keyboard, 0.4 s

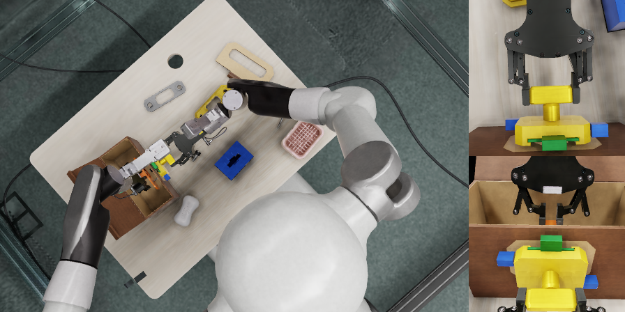R -190 1342 85, -76 27 -59, -62 0 79, 48. L -269 1311 24, 15 98 11, 61 -1 -79, 14. Camera 1421, 0 100 6, 100 0 0

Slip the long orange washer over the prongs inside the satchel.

R> x45 L> d5 w3 x14
